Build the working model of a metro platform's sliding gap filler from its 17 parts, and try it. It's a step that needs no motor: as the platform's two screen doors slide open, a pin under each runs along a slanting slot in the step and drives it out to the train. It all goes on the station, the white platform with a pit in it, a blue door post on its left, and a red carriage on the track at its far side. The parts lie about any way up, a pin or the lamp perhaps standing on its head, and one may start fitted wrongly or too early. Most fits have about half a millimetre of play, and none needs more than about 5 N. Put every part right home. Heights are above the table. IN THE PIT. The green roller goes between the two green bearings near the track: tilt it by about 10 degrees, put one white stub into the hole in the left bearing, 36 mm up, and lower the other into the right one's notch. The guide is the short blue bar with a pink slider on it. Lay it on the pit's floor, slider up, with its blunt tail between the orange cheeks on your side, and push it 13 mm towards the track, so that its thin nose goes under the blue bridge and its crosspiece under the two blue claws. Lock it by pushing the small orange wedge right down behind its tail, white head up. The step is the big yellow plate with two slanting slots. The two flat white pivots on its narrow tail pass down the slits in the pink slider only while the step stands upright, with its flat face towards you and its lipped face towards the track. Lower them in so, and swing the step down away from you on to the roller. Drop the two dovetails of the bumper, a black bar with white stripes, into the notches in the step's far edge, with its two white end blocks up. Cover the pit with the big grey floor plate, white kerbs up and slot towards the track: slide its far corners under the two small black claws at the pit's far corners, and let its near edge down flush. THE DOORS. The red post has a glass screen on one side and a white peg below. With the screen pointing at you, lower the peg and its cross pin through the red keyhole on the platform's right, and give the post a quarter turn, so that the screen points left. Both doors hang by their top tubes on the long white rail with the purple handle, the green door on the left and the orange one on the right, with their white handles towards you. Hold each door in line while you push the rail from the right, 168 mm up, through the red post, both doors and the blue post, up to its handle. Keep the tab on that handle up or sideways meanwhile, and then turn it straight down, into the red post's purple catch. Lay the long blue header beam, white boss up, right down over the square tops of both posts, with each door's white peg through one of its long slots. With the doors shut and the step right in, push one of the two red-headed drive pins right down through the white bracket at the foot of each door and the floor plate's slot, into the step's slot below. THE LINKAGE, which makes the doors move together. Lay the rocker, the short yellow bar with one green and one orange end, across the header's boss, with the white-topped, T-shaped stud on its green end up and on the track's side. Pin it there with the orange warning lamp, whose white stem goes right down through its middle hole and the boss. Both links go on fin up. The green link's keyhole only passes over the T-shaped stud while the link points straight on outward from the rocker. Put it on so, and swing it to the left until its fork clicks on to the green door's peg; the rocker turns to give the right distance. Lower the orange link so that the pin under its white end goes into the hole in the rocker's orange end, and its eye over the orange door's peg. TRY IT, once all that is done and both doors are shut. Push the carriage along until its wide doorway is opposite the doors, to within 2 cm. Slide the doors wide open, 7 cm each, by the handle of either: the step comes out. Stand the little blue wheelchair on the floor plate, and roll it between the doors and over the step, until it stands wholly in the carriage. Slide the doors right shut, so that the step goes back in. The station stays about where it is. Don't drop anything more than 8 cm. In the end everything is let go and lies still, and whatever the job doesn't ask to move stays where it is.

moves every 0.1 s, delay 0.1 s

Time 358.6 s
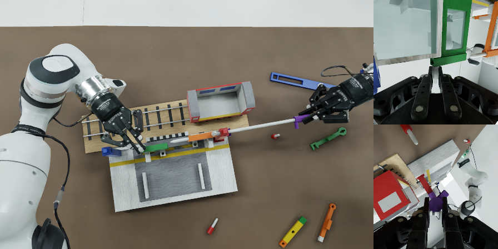C581 R585677285421543457516447417019e662638198 L476670262565500424576502565012e421626211

L499500503
L499501502
hold
hold
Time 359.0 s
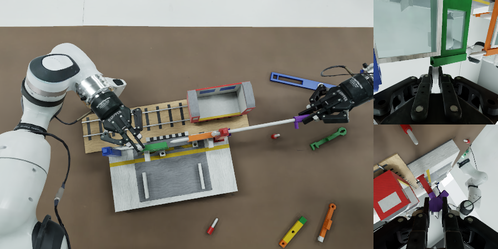C581 R585677285421543457516447417019e662638198 L476670262565498424576503564012e420627212

hold
L501498499
L501498499
hold
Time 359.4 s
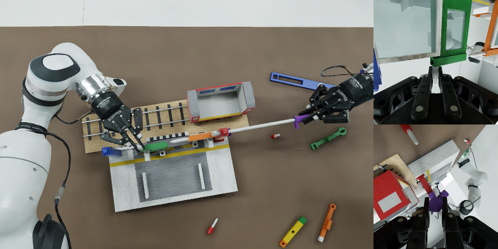C581 R585677285421543457516447417019e662638198 L476670263564498423577503564012e420628212

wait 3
L500500502
L499500505
L499500505
L498501504
L498502503
L498503503
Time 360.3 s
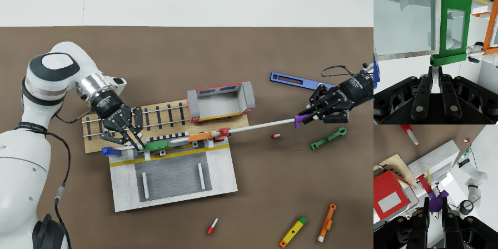C581 R585677285421543457516447417019e662638198 L476669263564498424576503564012e420628212

L498503503
L498503503
L498503503
L499503502
L500502501
hold
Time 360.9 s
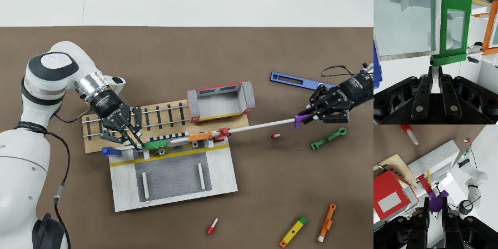C581 R585677285421543457516447417019e662638198 L475670264565498424576503565012e420629213

hold
hold
hold
hold
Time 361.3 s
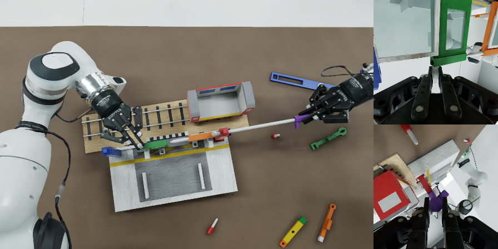C581 R585677285421543457516447417019e662638198 L476670264564498424577503564012e420629213

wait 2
R497500500
R495500499
R492500499
R490500498
R489500498
R489499498
R489499498
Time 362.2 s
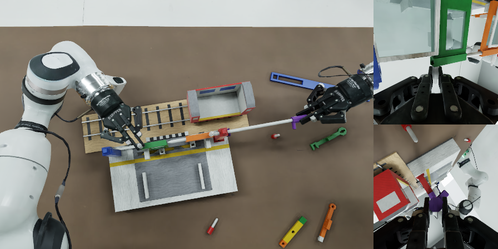C581 R583677284420543457516447417019e662638198 L476670264564498423577503564012e419629213

R489499498
R491499498
R494499499
R496499499
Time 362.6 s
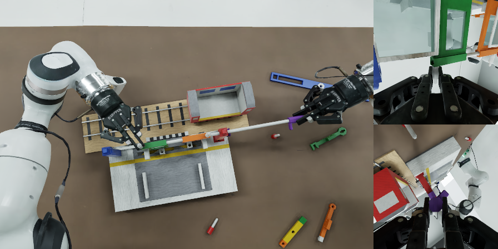C581 R581677284420543457516447417019e662637198 L476670264564498423577503564012e419629213

R497499500
R498499500
R498499500
R498499500
R498499500
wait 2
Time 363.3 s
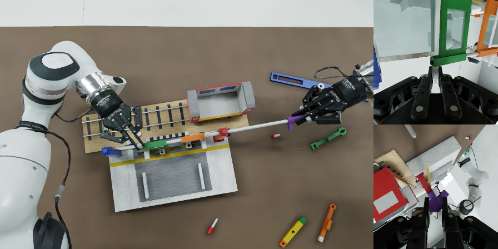C581 R580677284420543457516447417019e662637198 L476670264564498423577503564012e419629213

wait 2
R498498498501501500490 L499500502501501500490
R497497497501502499490 L499501503501503500490
R496497496 L500501503501502501490
R496498496 L500500503501502502490
R496498497 L500501502501501501490
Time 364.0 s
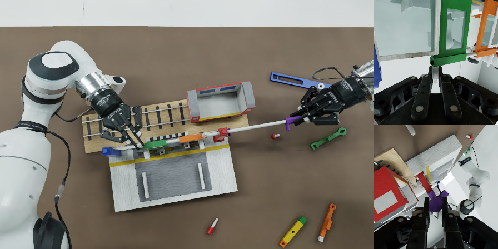C581 R578677283420543458515447417019e662637197 L475670264564499423577504564012e419629213

R495498498 L500501501501500501490
R495498498 L500501501502499500490
R495498498 L501502500502499499490
R495498498 L501502500502499498490
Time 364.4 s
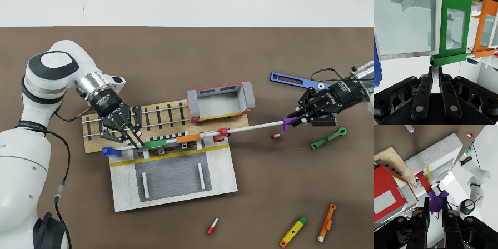C581 R576677283420543458515447416019e663636197 L475670264564499423576504564012e419629213

R495498498 L501502500502500497490
R495498498 L500502501502501497490
R495498498 L500502501502502497490
R495498498 L500502501502502498490
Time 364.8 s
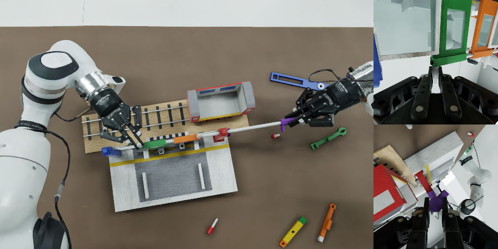C581 R575677282420543459515447416019e663636197 L475670264564499423577504564012e419630213

R495498498 L500501501501503499490
R495498498 L500501501501501499490
R495498498 L500501500
R496498499
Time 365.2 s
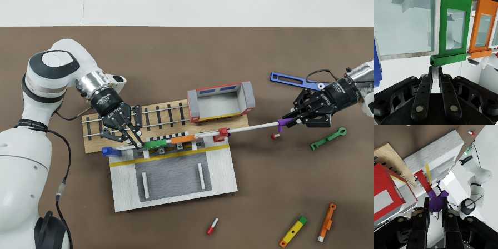C581 R573677282420543459515447416019e663636197 L475670264563499423577503563012e419630214

R497498499
R499499499
hold
hold
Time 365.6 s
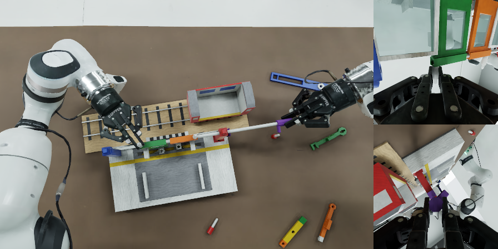C581 R572677282420543459515447416019e662635197 L475670264563499423577503563012e419631214

hold
hold
hold
hold
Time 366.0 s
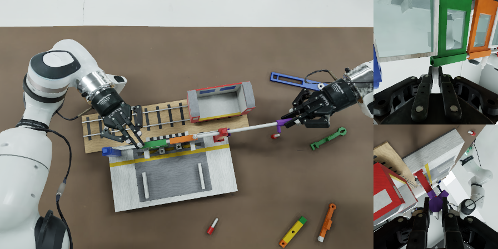C581 R572677282420544459514447416019e662635196 L475671264563499423577502563012e419631214

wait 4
R498500499
R497500499 L500499500500501500490
R495500499 L500499500500501501490
R493500498 L501499499500500502490
R492500498 L502499499
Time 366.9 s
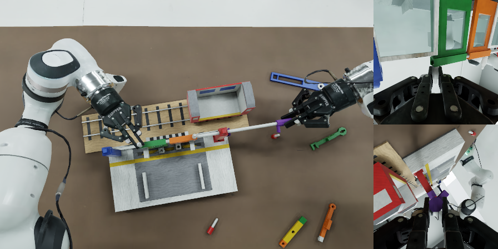C581 R572677282420544459514447416019e662634196 L475670265563500422578502563012e419631214

R491499498 L502499498499498501490
R489499498 L503499498
R488499498 L503500498499497499490
R486499498 L503500498499497498490
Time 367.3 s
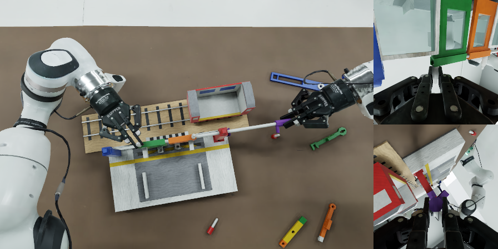C581 R571677281420544459514448416019e662634196 L474670265563500422578503563012e419631214

R485499497 L504500498499498497490
R484499498 L504500499500499498490
R484499498 L504500500500500498490
R487499499 L503500500500501499490
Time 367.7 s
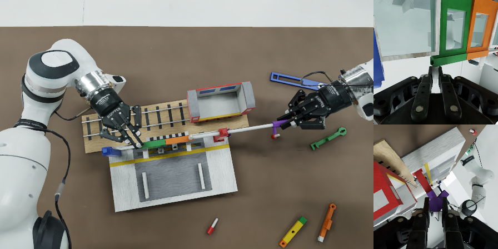C581 R568677280420544459514447416019e662634196 L475670264563499422578502563012e419630214

R489498501 L501500501500501500490
R490498501 L501500501500500500490
R489498501 L501500501500499500490
R491498501
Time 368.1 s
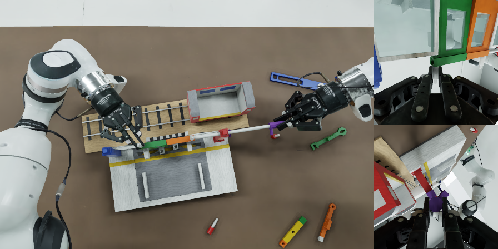C581 R567677280420544459514447416019e662633196 L475670264563499422578502563012e419631214

R492498502
R494498502
R495498502
R496498502
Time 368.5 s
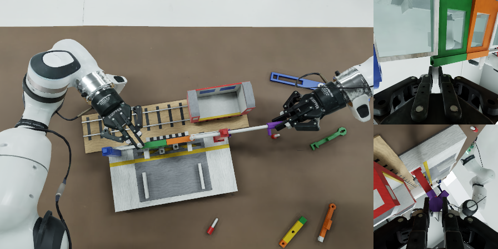C581 R566677280420544459514447416019e662633196 L475670264563499422578502563012e419631214

R496498502
R496498502
R497499502
R497499502
R498499502
R498499502
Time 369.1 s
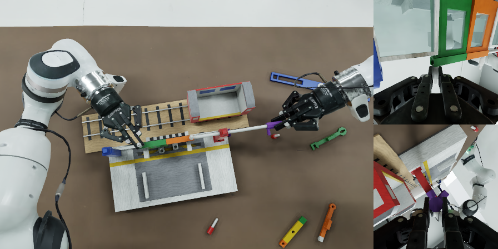C581 R565677280420544459514447416019e661633196 L475670264563499423577502563012e419630214

R499499502
hold
hold
hold
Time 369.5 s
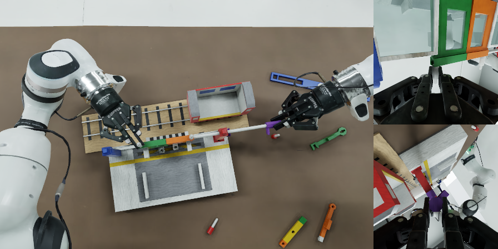C581 R565677280420544459514447416019e661633197 L475670264564499423577502564012e419630214

hold
hold
hold
hold
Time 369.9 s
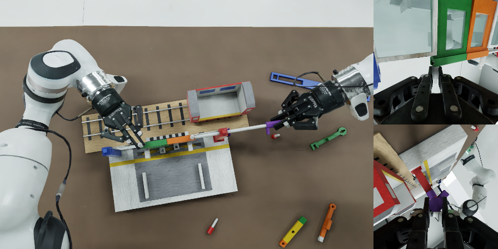C581 R565677280420544459514447416019e661633197 L476670264564499423577502564012e419630213

hold
R499500500 L498499499500501501490
R497500500 L497498499500502501490
R495500499 L498498499500502502490
R493500499 L498498499500501503490
R491500499 L498498499
R489500498 L498498499500499503490
R488500498 L498498498500499502490
R486500498 L499499498500498501490
R485499497 L499499498500499500490
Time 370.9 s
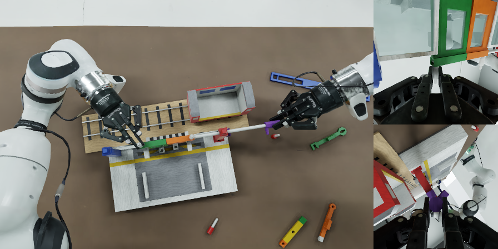C581 R564677280420544459514447416019e660633197 L475670264564499423577502564012e419630213

R485499497 L500500499501500499490
R484499497 L501500500501502498490
R483499497 L502500500502503499490
R484499496 L501500500501503500490
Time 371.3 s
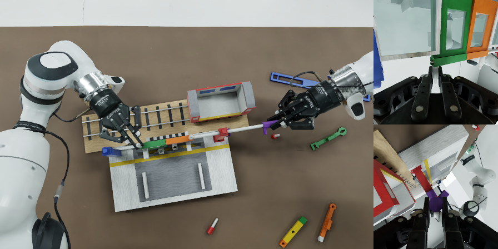C581 R562677280421544458515447416019e660633198 L475670264565499424576503565012e419629213

R487499496 L499499501501504500490
R489499496 L498499501501502501490
R490499496 L497499501
R490499496 L497500501
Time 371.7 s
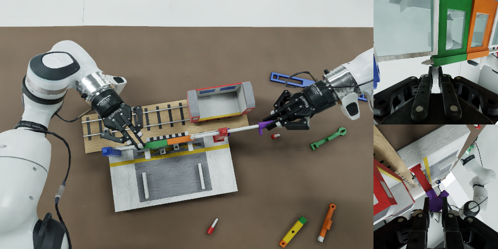C581 R559677280421544458515447416019e659633199 L476670264564499423577502564012e420629213

R492498496 L497500501
R493498497 L497500501
R493498497 L497500501
R493498497 L497501501
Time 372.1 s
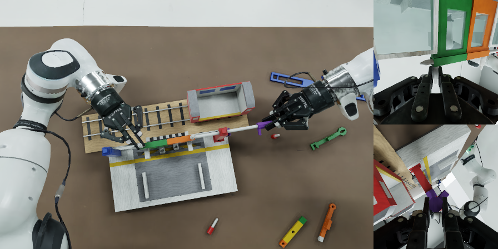C581 R559677280421544458515447416019e659633199 L476670264564501423577502564012e419629213

R493498497 L497501500
R493498497 L498501500
R493498497 L498501500
R493498497 L498501500
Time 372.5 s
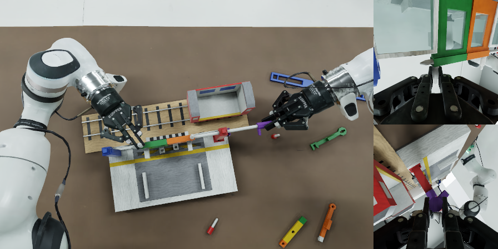C581 R559677280421544458515447417018e659633199 L476670264563500423577502563012e419630213

R494498497 L498501499
R494498497
R495498497
R495498498
R495498498
R496498498
R496498498
R496498498
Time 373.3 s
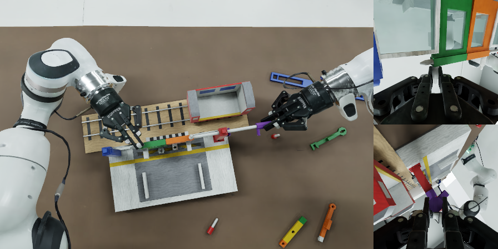C581 R558677280421544458515447416018e659633199 L475670264563500422578503563012e419630213

R496498498
R497498498
R497498498
R497498498
R497498498 L502501500
R498498498 L502501500
R498498498 L502501500
R498498498 L502501500
R498498498 L502501500
R498498498 L502501500
R498498498 L502501500
R498498498 L502501500
R498498499501500499490 L501501500
R497498500 L500502500500502499490
R496498500 L500502500500501500490
R494498500 L501501500500501501490
R492498500 L501501500500500501490
R491498499 L501501500500499501490
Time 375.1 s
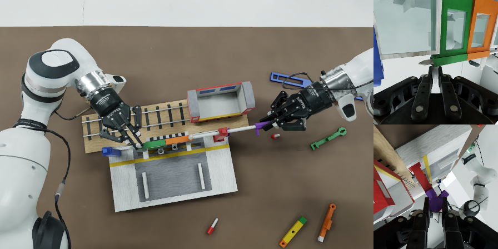C581 R557677279421544458515448416018e659633199 L475670264563500422578503563012e419630213

R491498499 L500501500500498500490
R493499499
R494499499 L499501501501498498490
R495499499 L500500501501498497490
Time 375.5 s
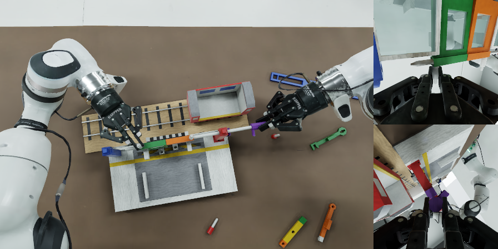C581 R554677279421544458515448416018e658633199 L475670264563500422578503563012e419630213

R496499499 L500500501501499498490
R497500499 L499500502501500498490
R498500500 L499499502500501499490
R498500500 L499499502
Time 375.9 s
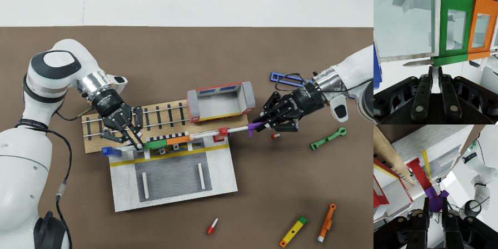C581 R552677279421544458515448416018e658633200 L475671264562500422578502562012e419630213

R497500499 L499498502500500500490
R496500499 L500498502
R497500499 L500498502
L500498502
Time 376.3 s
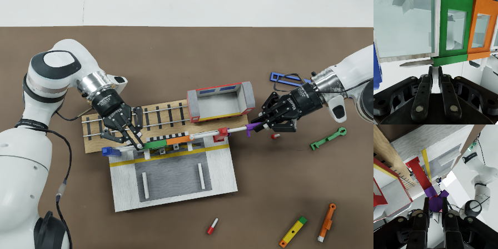C581 R551677279421544458515448416018e657633200 L475671264562500422578502562012e419630213

L500498502
R502500500 L500498502
R502500500 L499499502
R502500500 L499499502
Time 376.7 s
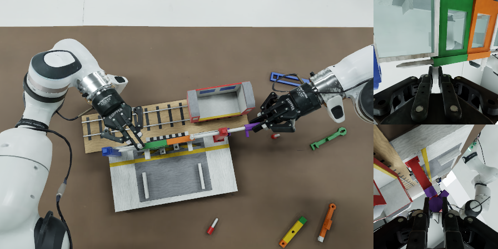C581 R550677279421544458515448416018e657633200 L476671264562500422578502562012e419631214

R502500500 L499499502
R502500500 L498498501
R502500500 L499498501
R502500500 L499498501
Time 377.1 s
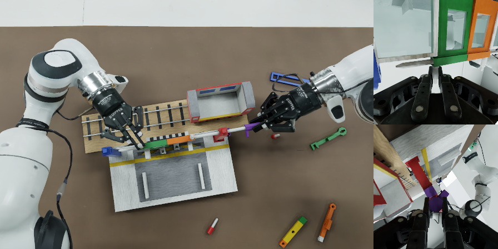C581 R550677279421545459515448416018e657633200 L476671264562500422578502562012e419631214

R502500500 L499498501
R502500500 L499498500
L498499500
L498499500
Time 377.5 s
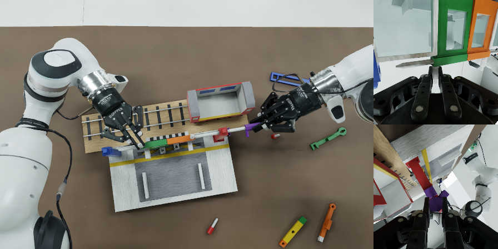C581 R550677278421545459514448416018e657632200 L476670264562500422578502562012e419631214

hold
R501500500 L499499500500501500490
R499499500 L500499501500502501490
hold
R497499500 L501500500500501502490
R496498500
R495498500 L500501498499499501490
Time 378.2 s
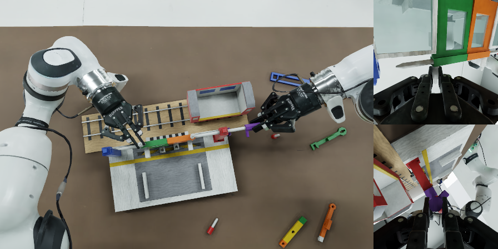C581 R550677279421546459514448416018e657632200 L476670265562501422578503562012e419631214

R494498500 L500501498
R494498499 L500502498500498500490
R493498499 L500502498500499499490
R492498499 L500502498500499498490
R492498499 L500502498
R491498499 L501502498500500499490
R491498499 L501502498
R492498499 L501502498
R492498499 L501502498
R492498499 L501502498
R492498499 L502502498
R493498500 L502502498
